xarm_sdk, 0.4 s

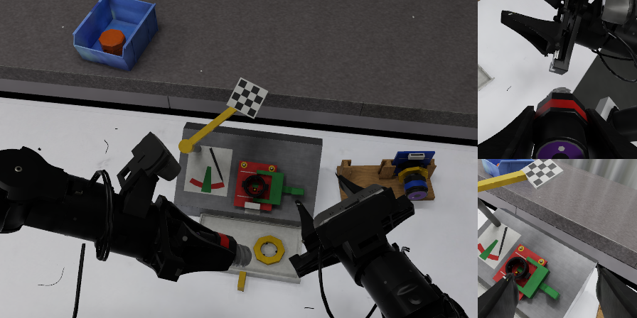R 379 -93 185, 82 51 -26, 56 -79 24, 56. L 258 23 240, 14 -84 -53, -68 -46 56, 34. Camera 18 -46 758, 57 10 -81, 18 -98 0
right.set_servo_cartesian([378.8, -92.8, 185.1, 137.4, -69.7, 76.2])
right.set_gripper_position(479)
left.set_servo_cartesian([257.7, 23.3, 240.1, 133.0, -39.6, -21.4])
left.set_gripper_position(288)

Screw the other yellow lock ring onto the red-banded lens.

right.set_servo_cartesian([383.9, -78.9, 136.9, 162.3, -63.7, 45.5])
right.set_gripper_position(485)
left.set_servo_cartesian([261.4, 24.6, 236.7, 133.9, -39.6, -21.6])
left.set_gripper_position(0)
